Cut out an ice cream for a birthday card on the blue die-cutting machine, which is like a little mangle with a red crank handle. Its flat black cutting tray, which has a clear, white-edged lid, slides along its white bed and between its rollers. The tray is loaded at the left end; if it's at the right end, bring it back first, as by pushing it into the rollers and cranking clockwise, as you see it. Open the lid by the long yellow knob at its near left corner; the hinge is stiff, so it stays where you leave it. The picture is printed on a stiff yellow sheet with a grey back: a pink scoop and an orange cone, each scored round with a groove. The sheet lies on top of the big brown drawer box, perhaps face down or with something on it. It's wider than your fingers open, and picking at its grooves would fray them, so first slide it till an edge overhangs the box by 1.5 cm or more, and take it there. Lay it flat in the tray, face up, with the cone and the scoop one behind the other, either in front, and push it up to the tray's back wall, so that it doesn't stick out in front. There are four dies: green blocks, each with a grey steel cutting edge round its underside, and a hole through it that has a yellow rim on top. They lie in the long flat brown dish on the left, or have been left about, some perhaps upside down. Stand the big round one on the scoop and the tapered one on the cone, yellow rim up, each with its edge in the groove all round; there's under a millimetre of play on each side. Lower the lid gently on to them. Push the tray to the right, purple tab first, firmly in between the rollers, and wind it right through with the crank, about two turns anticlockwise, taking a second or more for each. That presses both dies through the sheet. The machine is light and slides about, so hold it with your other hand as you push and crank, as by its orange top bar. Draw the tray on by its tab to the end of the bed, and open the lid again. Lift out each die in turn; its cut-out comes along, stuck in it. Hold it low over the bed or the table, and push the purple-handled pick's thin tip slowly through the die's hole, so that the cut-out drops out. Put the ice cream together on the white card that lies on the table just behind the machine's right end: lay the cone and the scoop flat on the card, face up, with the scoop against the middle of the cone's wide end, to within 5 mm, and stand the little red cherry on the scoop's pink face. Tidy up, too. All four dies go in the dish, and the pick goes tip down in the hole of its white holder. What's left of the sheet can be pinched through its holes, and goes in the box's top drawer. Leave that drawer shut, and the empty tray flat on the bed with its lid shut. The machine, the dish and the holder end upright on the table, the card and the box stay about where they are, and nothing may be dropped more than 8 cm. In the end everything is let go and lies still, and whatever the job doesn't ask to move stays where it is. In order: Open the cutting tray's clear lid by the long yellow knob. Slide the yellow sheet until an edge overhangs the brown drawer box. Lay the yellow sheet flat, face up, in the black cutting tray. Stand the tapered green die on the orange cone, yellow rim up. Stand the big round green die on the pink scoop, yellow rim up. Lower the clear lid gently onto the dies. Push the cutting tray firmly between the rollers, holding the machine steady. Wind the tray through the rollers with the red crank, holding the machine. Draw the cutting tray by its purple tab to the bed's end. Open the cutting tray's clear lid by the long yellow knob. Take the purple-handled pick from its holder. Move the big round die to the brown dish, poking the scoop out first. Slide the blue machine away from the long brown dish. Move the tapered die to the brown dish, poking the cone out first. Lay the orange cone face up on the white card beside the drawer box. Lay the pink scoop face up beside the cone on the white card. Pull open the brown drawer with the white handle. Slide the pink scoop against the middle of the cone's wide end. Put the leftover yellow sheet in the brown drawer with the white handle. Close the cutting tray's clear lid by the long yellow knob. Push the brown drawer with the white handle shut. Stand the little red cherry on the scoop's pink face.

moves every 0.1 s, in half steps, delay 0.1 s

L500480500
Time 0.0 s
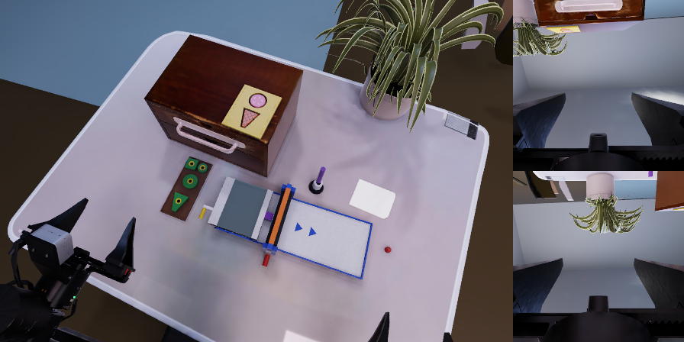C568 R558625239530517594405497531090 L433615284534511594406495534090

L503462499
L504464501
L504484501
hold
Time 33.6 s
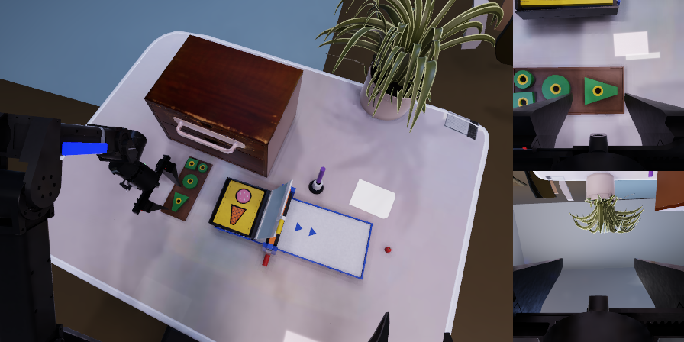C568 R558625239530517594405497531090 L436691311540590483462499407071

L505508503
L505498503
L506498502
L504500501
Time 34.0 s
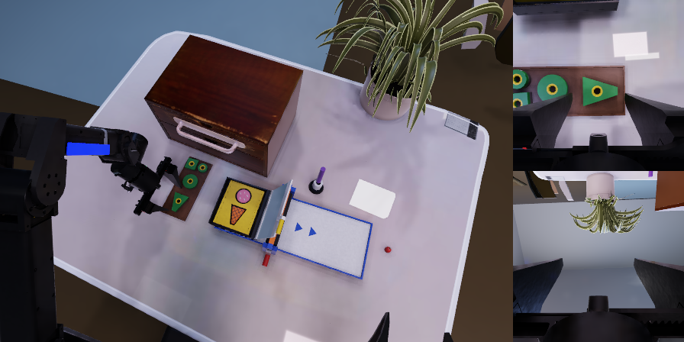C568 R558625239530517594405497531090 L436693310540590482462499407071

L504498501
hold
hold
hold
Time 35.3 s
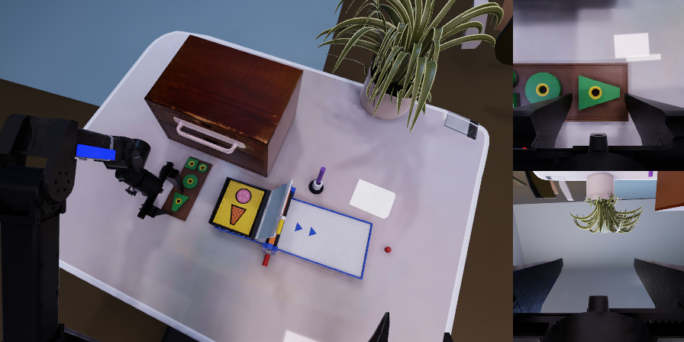C568 R558625239530517594405497531090 L435700310541590483463499407071

hold
L500502500
L500502500499498502492
L500502500499498502492
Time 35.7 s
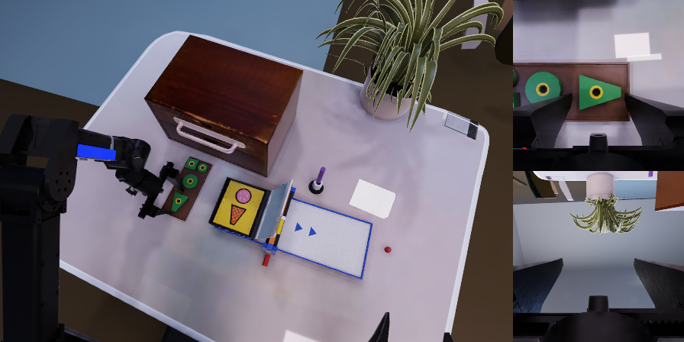C568 R558625239530517594405497531090 L436700310541590483463500407070

L498502499499500502484
L499500502500500500484
L500500500500500500484
L500500500500500500484
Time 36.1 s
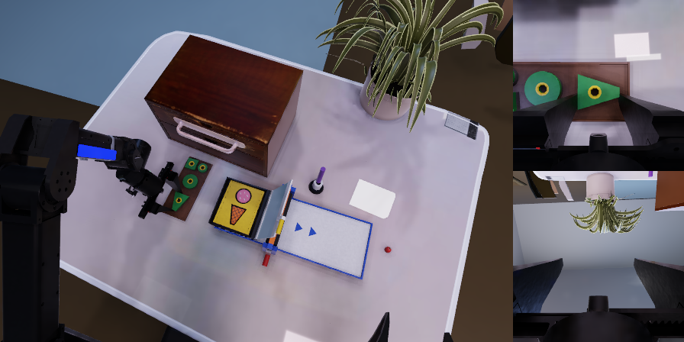C568 R558625239530517594405497531090 L435701310541590483464499407053

L500500500500500500492
L500480500500500500492
L501460498500500500492
L504456498
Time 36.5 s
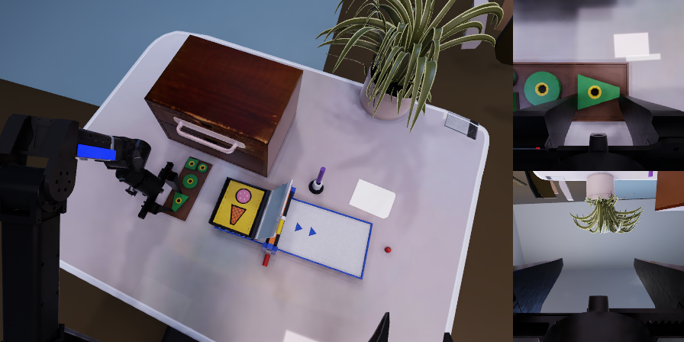C568 R558625239530517594405497531090 L435699310540590483464499407053

L507464500
L532472488498498496490
L560472480495498494490
L559476484496500492490
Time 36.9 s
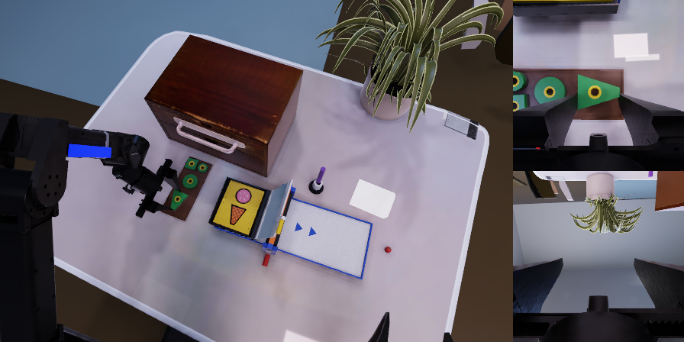C568 R558625239530517594405497531090 L438693309540590482464498407053

L562476487497498493490
L562476484497496493490
L573476482496496492490
L557480488498498492490
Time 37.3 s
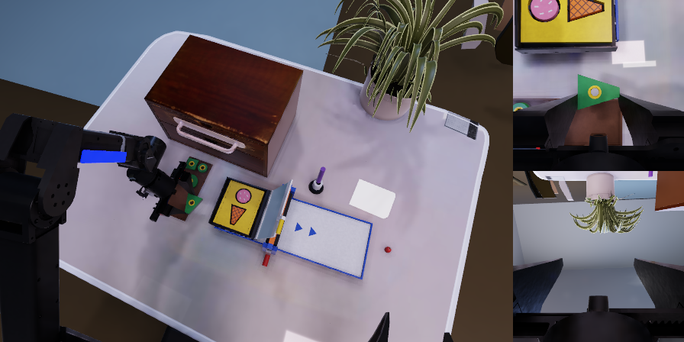C568 R558625239530517594405497531090 L452690304544588479464496407053

L557480488497498493490
L562478487497496493490
L576474481496498492490
L558478486497498491490
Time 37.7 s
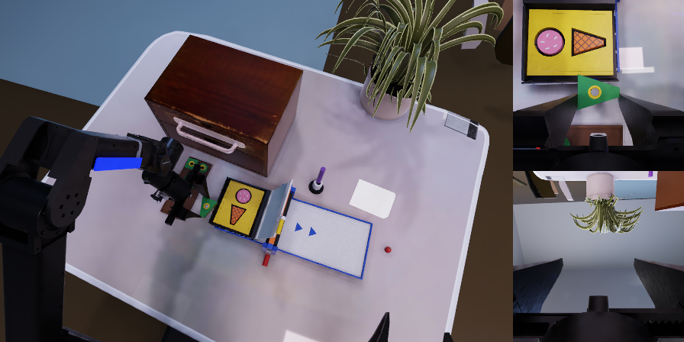C568 R558625239530517594405497531090 L461687301546586478464495407053

L554480488497496493490
L553480490497496493490
L559478487497498493490
L542482492497498493490
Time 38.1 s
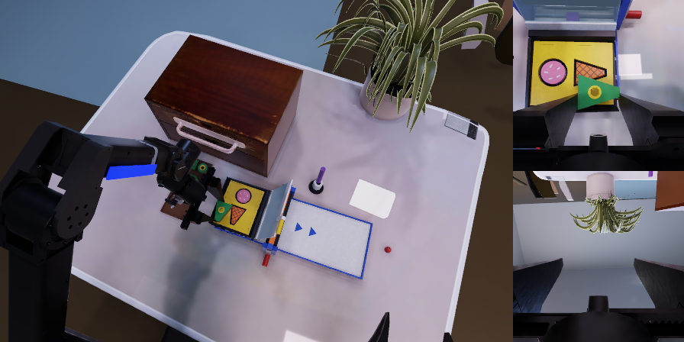C568 R558625239530517594405497531090 L472685298548584476465494407053

L530490499499498494490
L524494504
L523504506
L518512505
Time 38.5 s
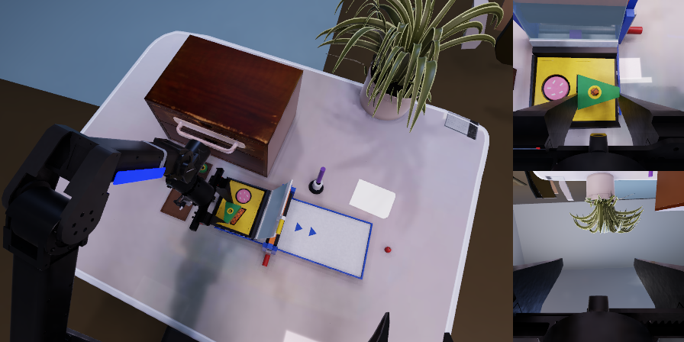C568 R558625239530517594405497531090 L477684297550583476465494406053

L509512504
L507508507
L506508509
L506512509
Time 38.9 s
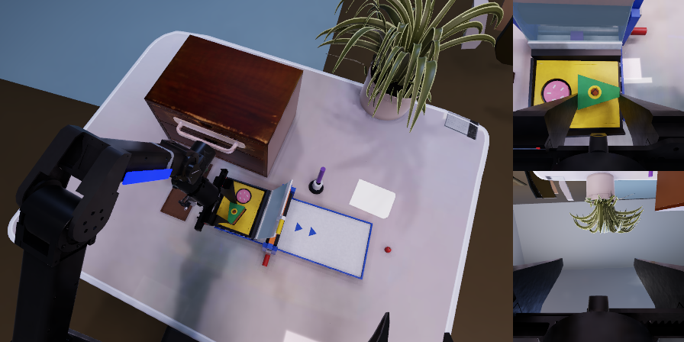C568 R558625239530517594405497531090 L479686298550583476465493407053

L504512508
L504512508
L505506506
L504500505
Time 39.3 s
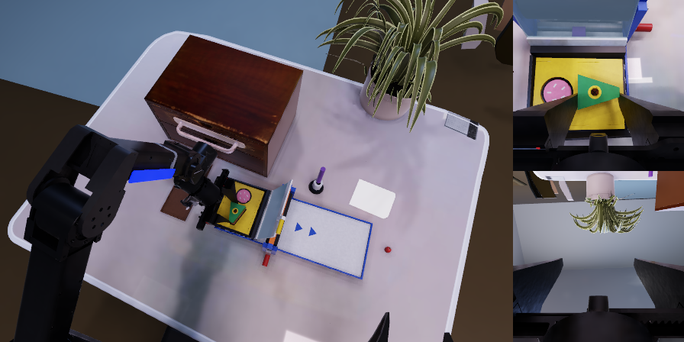C568 R558625239530517594405497531090 L479689299550583475465493407053

L503496502
L503498502
hold
hold
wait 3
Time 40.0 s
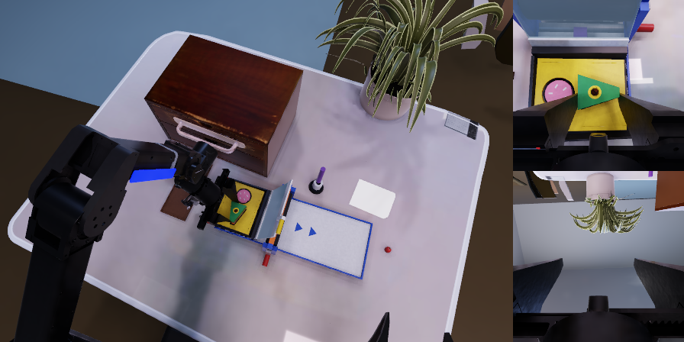C568 R558625239530517594405497531090 L479689299550583476465494407053

hold
L497500498
L492502497
L492502497
L496502499
L500504500
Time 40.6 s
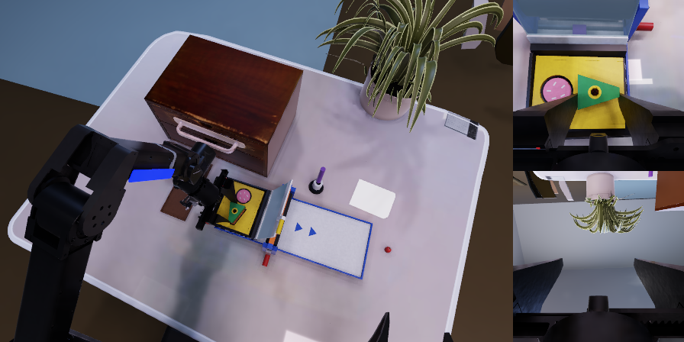C568 R558625239530517594405497531090 L479689299551583476466493406053

L501506498
L499508497
L501506498
L501506498
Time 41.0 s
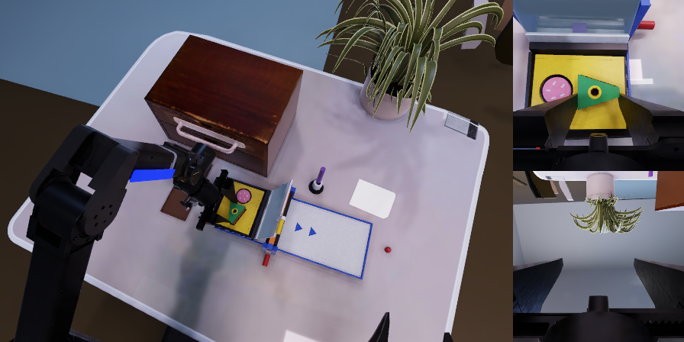C568 R558625239530517594405497531090 L478690299551583476466494406053

L501506498
L501510498
L500510500
L498508499
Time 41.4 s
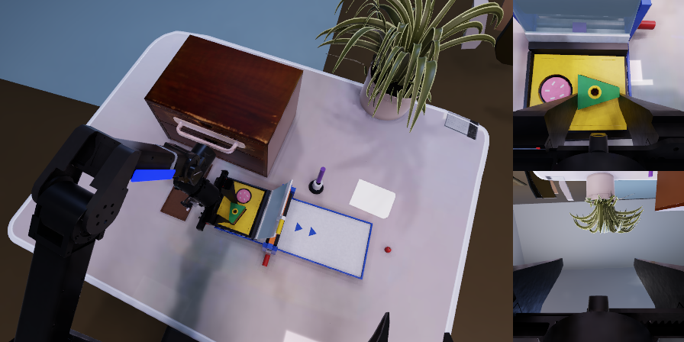C568 R558625239530517594405497531090 L479691299552582475466493406053

L497508501
L497508501
L497508501
L497508501
L497508501
L497506501
L497506501
L496500499
L496494499
L496490499
L497486501
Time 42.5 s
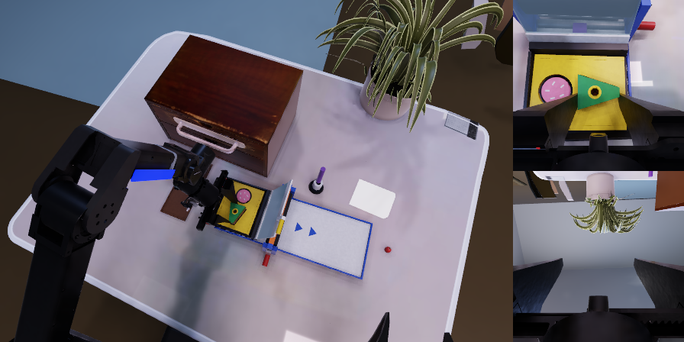C568 R558625239530517594405497531090 L479691299552582476466494406053

L498486499
L501488498
L501492498
L501492498
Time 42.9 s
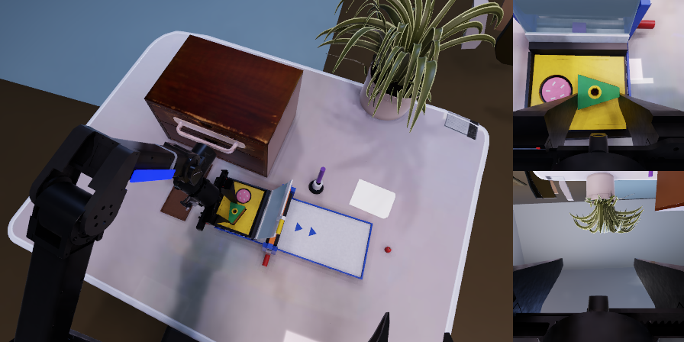C568 R558625239530517594405497531090 L478690299550583476466494406053

L501492498
L500492500
L500492500
L501494498
L500496500
hold
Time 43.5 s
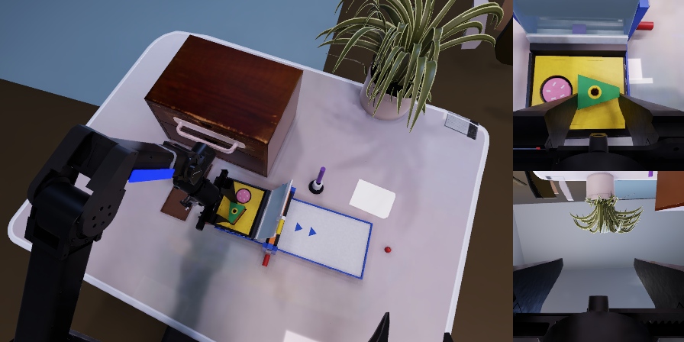C568 R558625239530517594405497531090 L479690299550583476466494406053

hold
hold
L500500500
L502502501498500499490
L502504501
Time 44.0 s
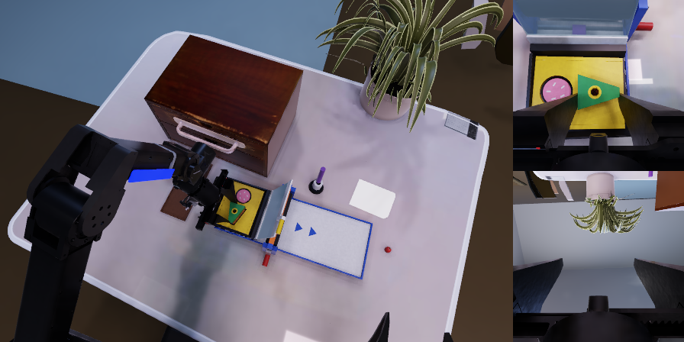C568 R558625239530517594405497531090 L479689299551583476465494406053

L502506501
L499512497
L498512499
L500512500
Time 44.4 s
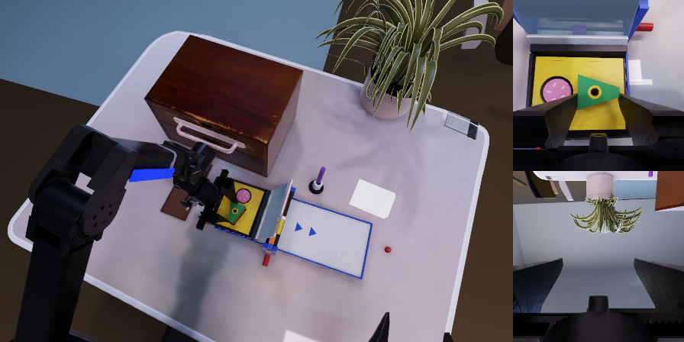C568 R558625239530517594405497531090 L479690299551582475465493406053

L502510501
L502510501
L502510501
L502510501
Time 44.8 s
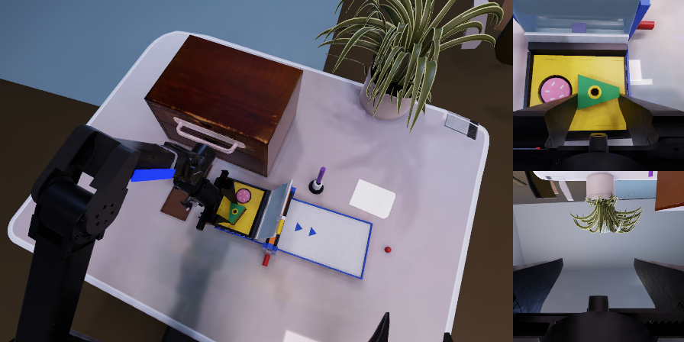C568 R558625239530517594405497531090 L479691299551582475465493406053

L502508501
L500508500
L500508500
L499508502
L497508501
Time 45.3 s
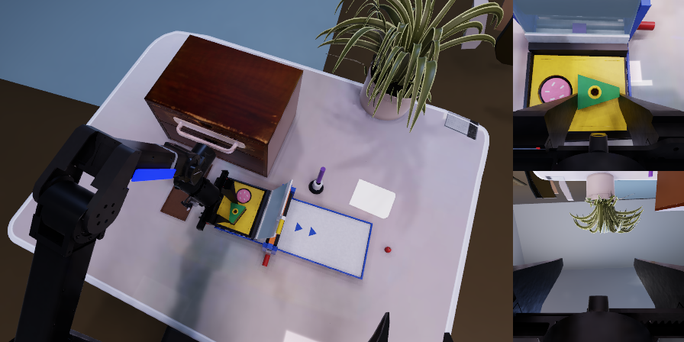C568 R558625239530517594405497531090 L479691299552582475466493406053

L497506501
L496506502
L496506502
L496498502
L496492502
L496488502
L496484502
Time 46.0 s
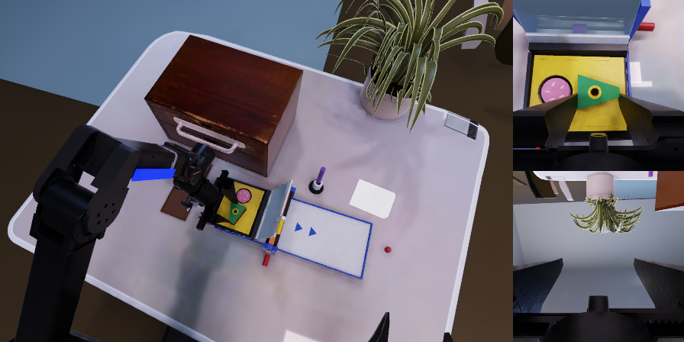C568 R558625239530517594405497531090 L479691299551582475465493406053

L500486500
L501486498
L503488499
L503488499
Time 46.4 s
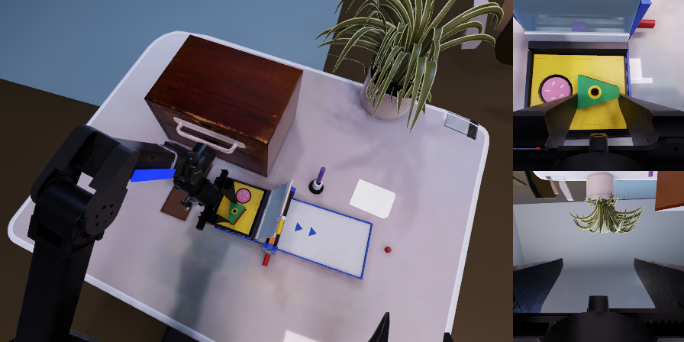C568 R558625239530517594405497531090 L478691299550583476465493406053

L503488499
L503488499
L503490499
L503494499
L503496499
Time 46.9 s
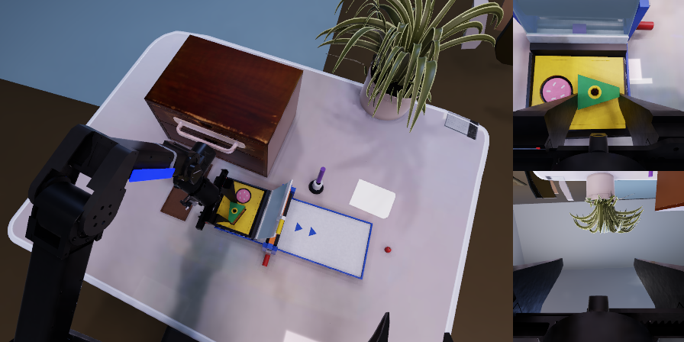C568 R558625239530517594405497531090 L479690299551583475465493406053

hold
hold
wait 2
L499502502500496500490
L501502503
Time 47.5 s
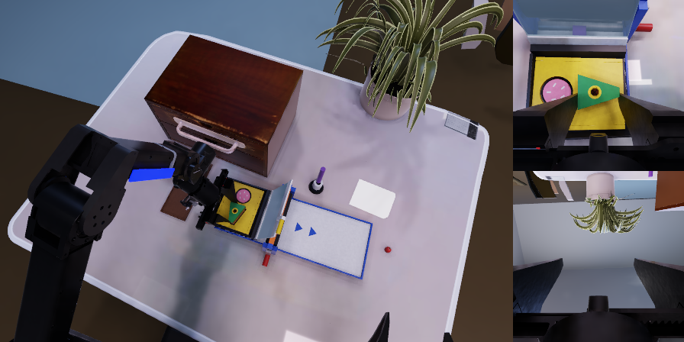C568 R558625239530517594405497531090 L479689299551582475465493406053

L501506503
L501506503
L500508500
L500512500
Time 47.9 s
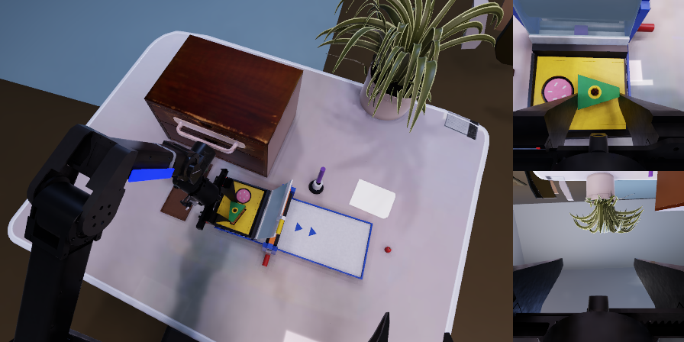C568 R558625239530517594405497531090 L479689299551582476466494406053

L498514499
L498514499
L500512500
L500512500
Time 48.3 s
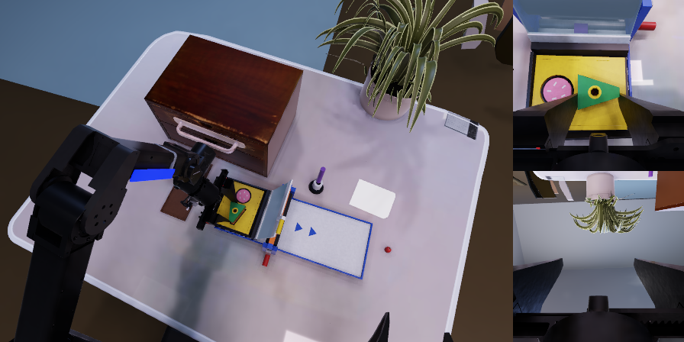C568 R558625239530517594405497531090 L479690299552582476466494406053

L500510500
L498510499
L497510498
L497510498
L497510498
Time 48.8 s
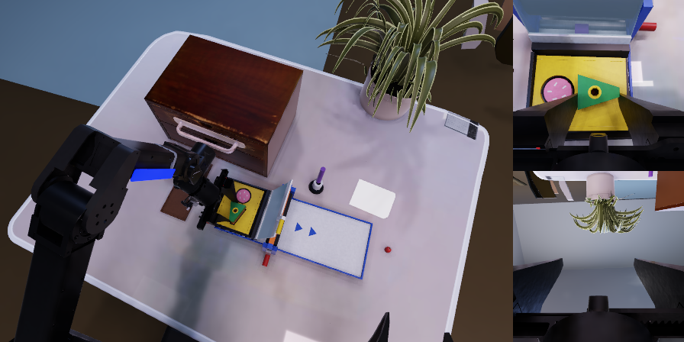C568 R558625239530517594405497531090 L479691299553581476467493406053

L497510498
L496510499
L496508499
L496502499
L496496499
L496492499
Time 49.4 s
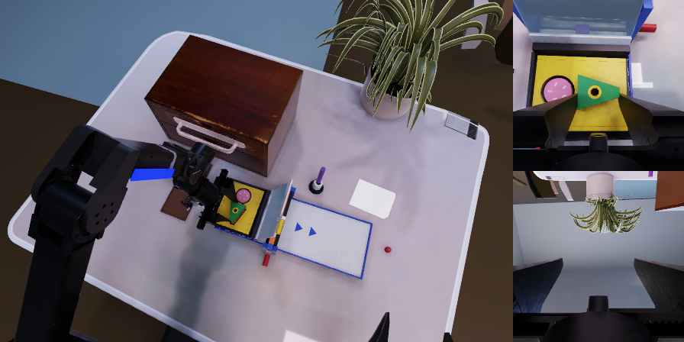C568 R558625239530517594405497531090 L479690299553581476467493406053

L496488499
L497488501
L500490500
L500492500
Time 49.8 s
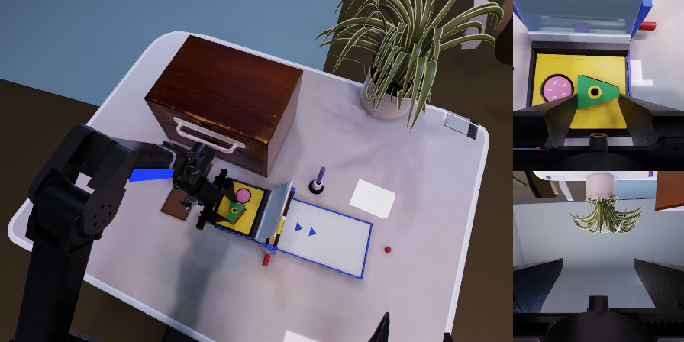C568 R558625239530517594405497531090 L478690299551582476467493406053

L502492501
L503492499
L503492499
L500494500
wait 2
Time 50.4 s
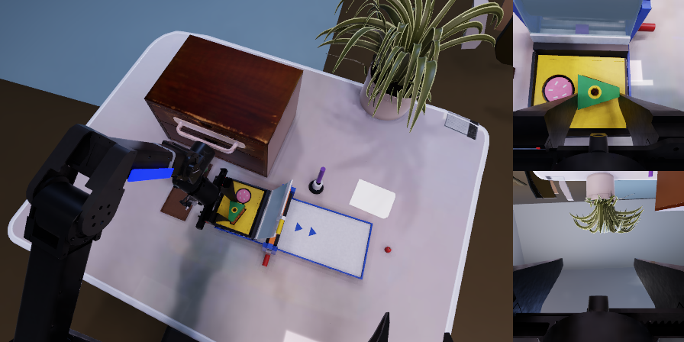C568 R558625239530517594405497531090 L478689299551582476467493406053

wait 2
L502502497500504500490
L502504494501510498490
L501506496501508498490
L501510496
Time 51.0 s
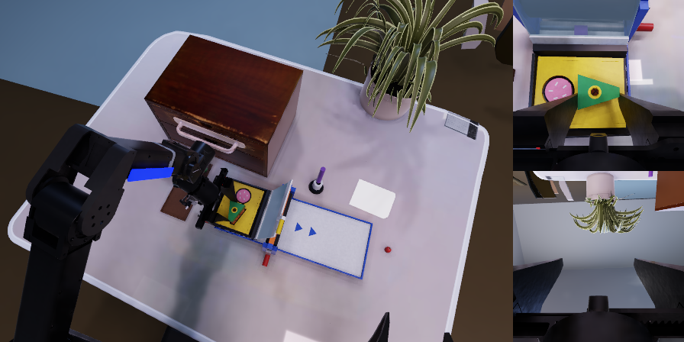C568 R558625239530517594405497531090 L478689299551582475465494406053

L501510496
L501510498
L501510498
L501512498
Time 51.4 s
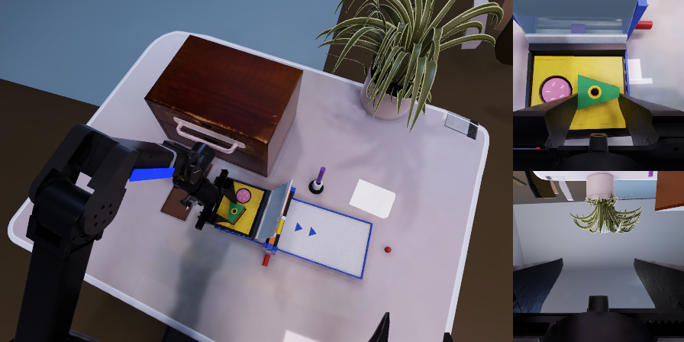C568 R558625239530517594405497531090 L478690299551582475464493407053

L502510501
L503512499
L500510500
L500506500
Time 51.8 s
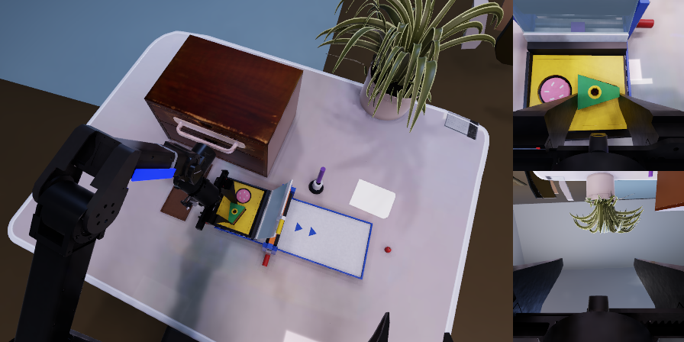C568 R558625239530517594405497531090 L478691299551582475464493407053

L500506500
L500506500
L500506500
L498506499
L498506499
L498506499
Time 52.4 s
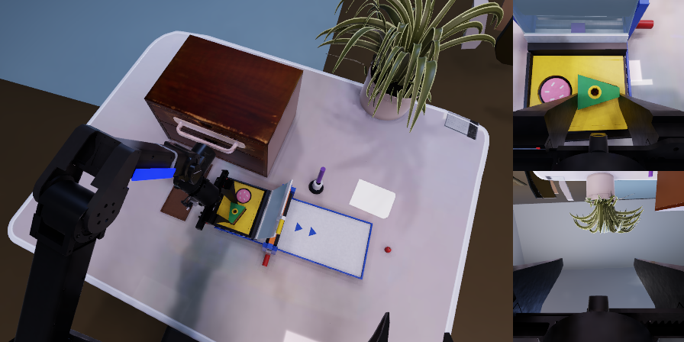C568 R558625239530517594405497531090 L479691299552582474464494407053

L498504499
L499504497
L498504499
L500502500
L500500500501496503490
L500500500501496503514
L500500500501498503510
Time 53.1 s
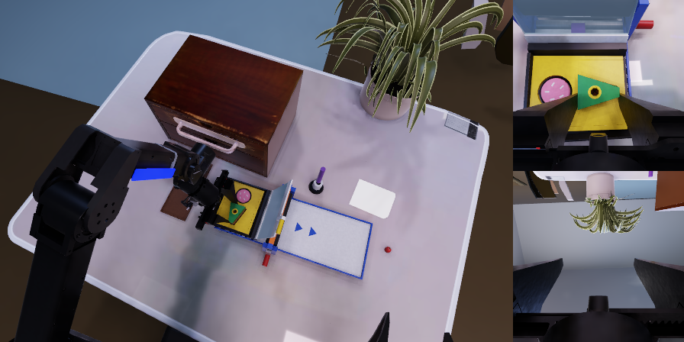C568 R558625239530517594405497531090 L479691299552581474464494407055

L500494500501498503506
L499488502
L495472497
L496456492
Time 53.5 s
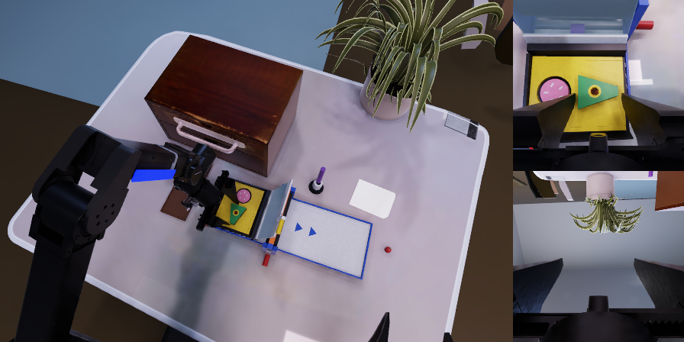C568 R558625239530517594405497531090 L479691298551582475464494407063

L497458493
L495470497
L491482499497496501500
L492484502497494501500
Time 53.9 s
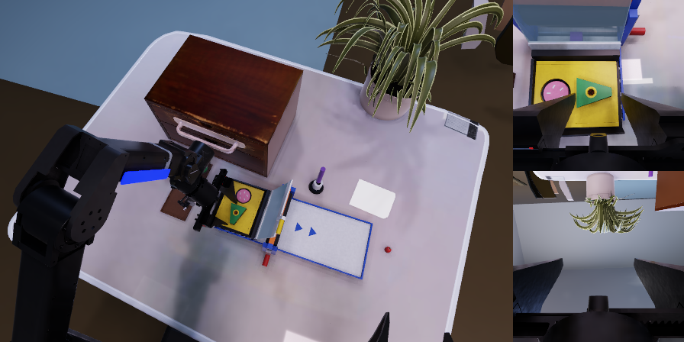C568 R558625239530517594405497531090 L478685297551583475465494407063

L468490526501472503500
L445494549501454506500
L425500575502438508500
L419500583503432509500
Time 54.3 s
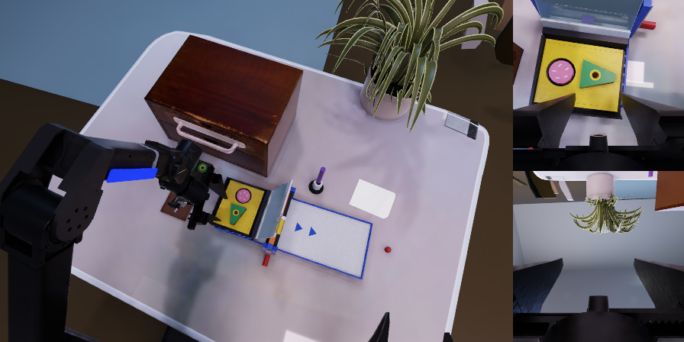C568 R558625239530517594405497531090 L471685302551584485483493402063

L418500582504428508500
L418502582504428508500
L420502581504430508500
L422500580504434508500
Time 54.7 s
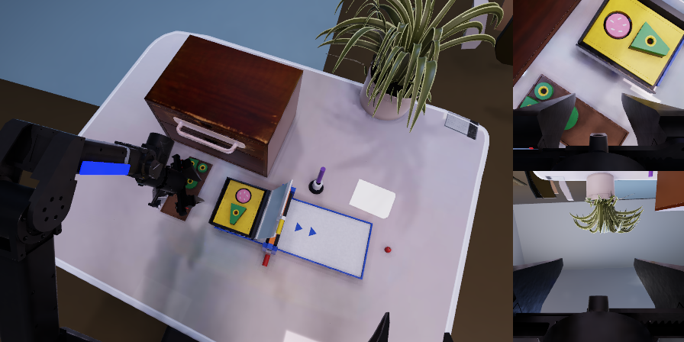C568 R558625239530517594405497531090 L455687317546588508527495404063

L442502557501448506500
L461504536501464503500
L482508519500480500500
L490510510498490499500
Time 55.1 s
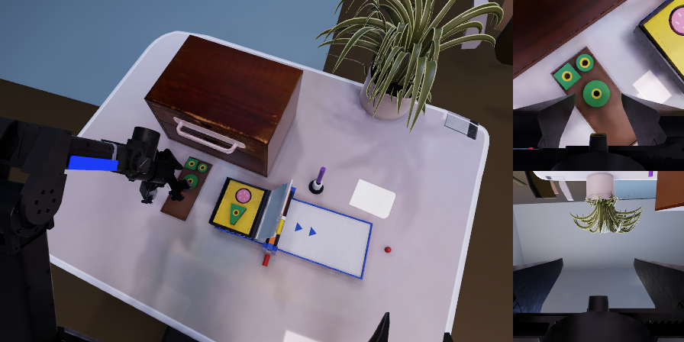C568 R558625239530517594405497531090 L445689327537590522553499415063

L494518505
L497524505
L499516504
L499502504
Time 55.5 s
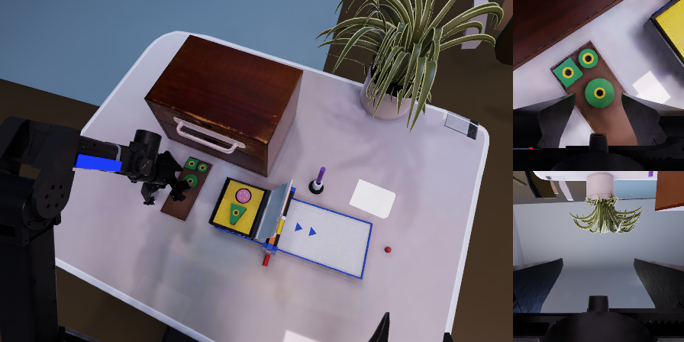C568 R558625239530517594405497531090 L444694327536591522555498417063

L501494506
L501494503
L501494503
L501494503
L501496503
L502496501
L502496501
L502496501
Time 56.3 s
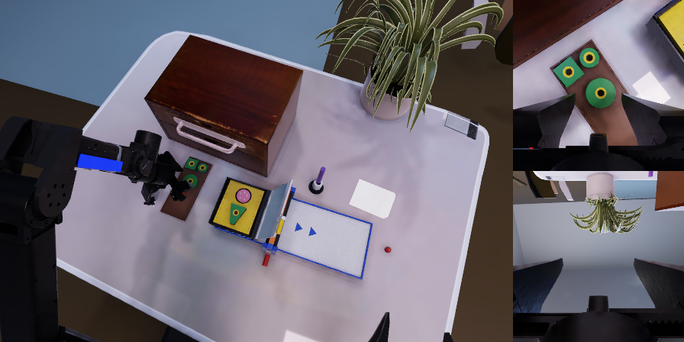C568 R558625239530517594405497531090 L443694328536590523556498417063

hold
hold
hold
L499512502
L496524502503500499500
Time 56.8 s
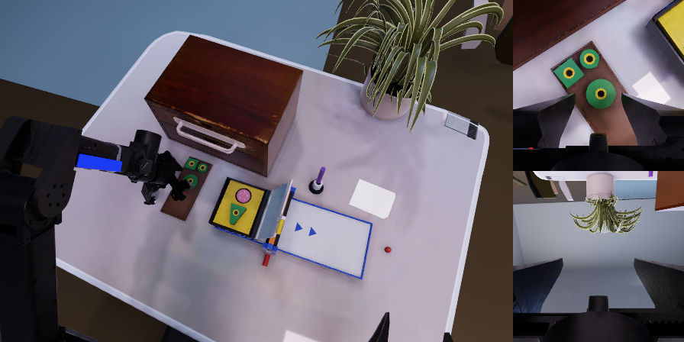C568 R558625239530517594405497531090 L444693328537590523556498417063

L497532501
L499534497
L501526498
L500520500
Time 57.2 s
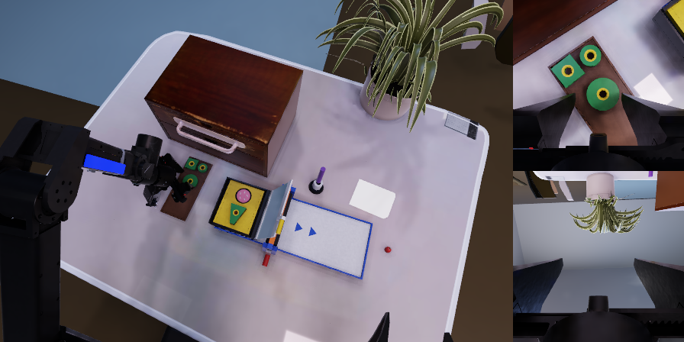C568 R558625239530517594405497531090 L443698328537590524556499417063

L502512501
L501510498
L501508498
L502506497
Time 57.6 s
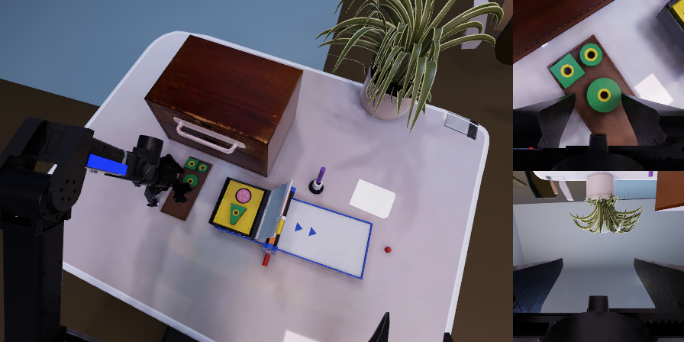C568 R558625239530517594405497531090 L443700328537590524556499417063

L501506496499500502492
L501506496499500502492
L499506497499500502484
L499504497499500502484
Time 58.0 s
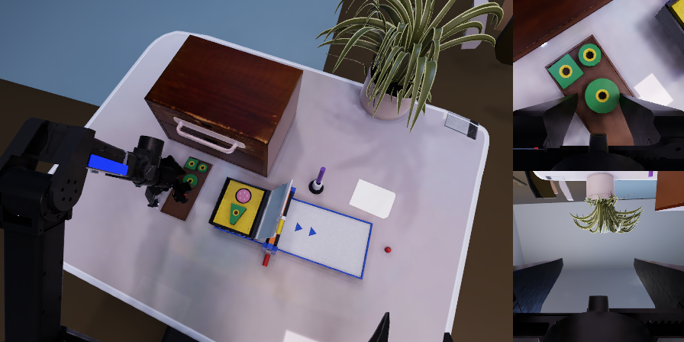C568 R558625239530517594405497531090 L444700328537590524556499417050

L498502499499500502484
L500500500500500500484
L500500500500500500492
L500480500500500500492
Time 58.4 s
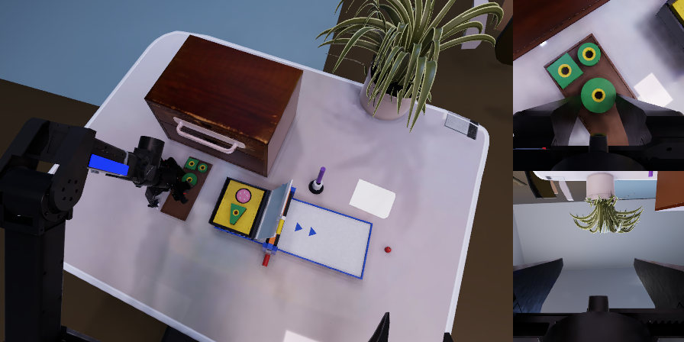C568 R558625239530517594405497531090 L443700328537590524556499417045

L500460500500500500492
L506456499
L511462498501502498490
L536472479501516496490
